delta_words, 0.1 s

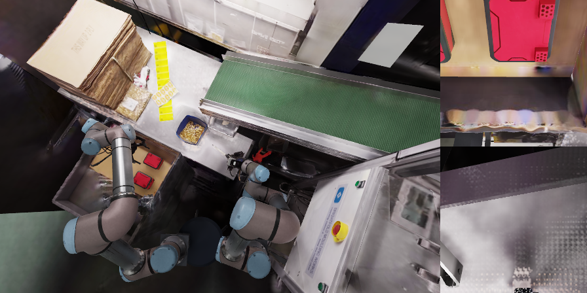R 41 1353 274, -54 71 45, -64 -1 -77, 12. L -421 1186 246, 66 67 -34, 46 0 89, 87. Camera 2114, -1 97 24, 100 1 0

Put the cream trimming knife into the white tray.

R left 11 up 56 away 22 tipaway 1 cw 10 tipleft 1 close 12 L right 0 open 1
